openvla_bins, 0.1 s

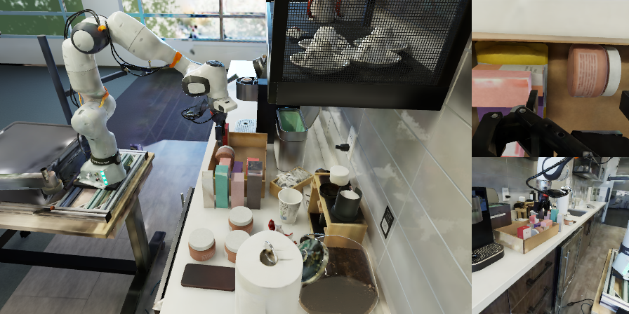R -62 -72 1373, 5 83 55, 8 -55 83, 87. Camera 862, 0 -83 -55

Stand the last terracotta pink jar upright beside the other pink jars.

129 127 131 129 128 128 254
